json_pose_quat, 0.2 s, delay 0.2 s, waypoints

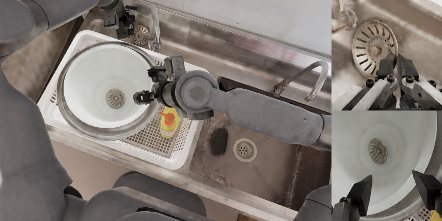R 358 186 364, 9 52 -85, 61 -70 -37, 57. L 636 347 248, 21 -16 -97, -38 89 -23, 7. Camera 134 51 1078, 28 6 -96, 34 -94 3
{"right": {"position": [0.358, 0.186, 0.364], "rotation": [0.244, -0.913, -0.299, -0.129], "gripper": 0.057}, "left": {"position": [0.636, 0.347, 0.248], "rotation": [0.085, -0.207, 0.970, -0.100], "gripper": 0.007}}

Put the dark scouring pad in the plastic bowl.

{"right": {"position": [0.367, 0.133, 0.376], "rotation": [0.241, -0.921, -0.280, -0.127], "gripper": 0.072}, "left": {"position": [0.636, 0.347, 0.243], "rotation": [0.087, -0.210, 0.969, -0.096], "gripper": 0.000}}
